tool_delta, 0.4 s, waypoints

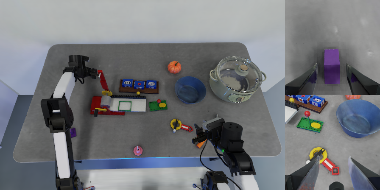R 255 734 246, -27 64 72, 93 -1 36, 40. L -307 872 618, 15 80 58, 97 0 -25, 41. Camera 914, 0 88 47, 100 0 0

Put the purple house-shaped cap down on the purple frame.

R500500500500500500501 L500501512500500500501
